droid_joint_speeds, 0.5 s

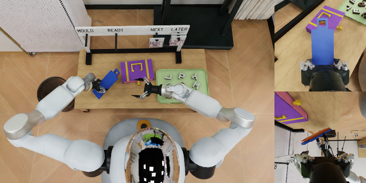R joints -21 42 -50 97 -132 -8 26, 417 69 419, 17 95 -26, -98 18 0, 101. L joints -1 -19 65 -97 -56 30 22, 468 266 318, 30 -39 -87, -79 -62 0, 78. Camera 32 32 1584, 29 1 -96, 0 -100 -1

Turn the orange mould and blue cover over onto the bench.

[0.00, 0.10, -0.01, -0.05, -0.02, 0.03, -0.04, 0.00, -0.16, -0.25, 0.10, 0.64, 0.61, -1.18, 1.20, 0.36]
